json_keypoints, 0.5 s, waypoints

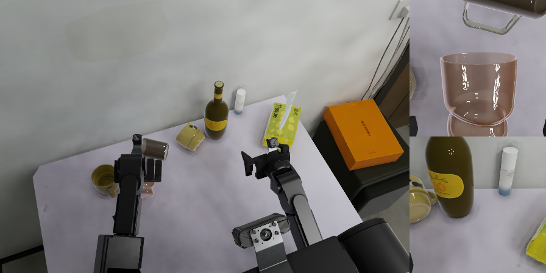R 446 -214 158, 93 4 -36, 3 -100 -2, 99. L 514 154 104, 29 -11 -95, -32 -95 1, 94. Camera -65 179 1188, 50 -21 -84, -35 -94 2
{"right": {"points": [334.4, -218.9, 201.4, 444.2, -154.7, 159.2, 447.9, -273.9, 156.3]}, "left": {"points": [479.2, 166.3, 218.6, 495.5, 99.4, 104.9, 532.0, 207.8, 103.8]}}

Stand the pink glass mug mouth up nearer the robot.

{"right": {"points": [375.9, -177.5, 190.6, 477.1, -119.1, 130.4, 490.4, -224.5, 146.2]}, "left": {"points": [489.1, 162.0, 185.2, 506.4, 94.7, 71.5, 541.7, 205.2, 70.6]}}
